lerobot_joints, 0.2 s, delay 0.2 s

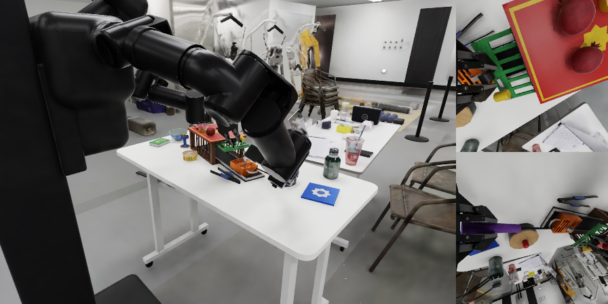R joints -19 -77 63 -87 -1 -16 -3, 434 -385 98, 71 41 -58, 67 -14 73, 20. L joints -58 9 -88 -79 138 -41 67, 543 -43 135, 46 -4 -89, 72 -56 40, 25. Camera -326 -869 542, 66 66 -36, 70 -71 0
{"right_j1.pos": -19.0, "right_j2.pos": -76.7, "right_j3.pos": 62.9, "right_j4.pos": -87.5, "right_j5.pos": -1.4, "right_j6.pos": -16.0, "right_j7.pos": -3.1, "right_grip.pos": 19, "left_j1.pos": -58.3, "left_j2.pos": 8.7, "left_j3.pos": -87.8, "left_j4.pos": -78.9, "left_j5.pos": 137.6, "left_j6.pos": -41.0, "left_j7.pos": 67.1, "left_grip.pos": 24}

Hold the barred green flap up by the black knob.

{"right_j1.pos": -18.4, "right_j2.pos": -77.8, "right_j3.pos": 63.1, "right_j4.pos": -86.3, "right_j5.pos": -1.7, "right_j6.pos": -18.0, "right_j7.pos": -3.6, "right_grip.pos": 0, "left_j1.pos": -58.3, "left_j2.pos": 8.7, "left_j3.pos": -87.8, "left_j4.pos": -78.9, "left_j5.pos": 137.5, "left_j6.pos": -41.0, "left_j7.pos": 67.1, "left_grip.pos": 17}
